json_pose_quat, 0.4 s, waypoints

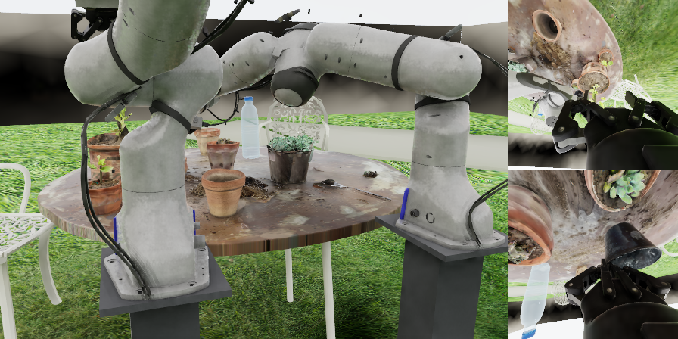R 798 137 112, 62 -4 -78, 25 96 14, 8. L 343 365 383, 44 -1 -90, -2 100 -2, 88. Camera -778 366 358, 93 -30 -23, -30 -95 0
{"right": {"position": [0.798, 0.137, 0.112], "rotation": [0.329, 0.141, 0.933, 0.027], "gripper": 0.008}, "left": {"position": [0.343, 0.365, 0.383], "rotation": [0.225, -0.014, 0.974, -0.009], "gripper": 0.088}}

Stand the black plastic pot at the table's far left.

{"right": {"position": [0.800, 0.134, 0.110], "rotation": [0.330, 0.145, 0.932, 0.023], "gripper": 0.000}}
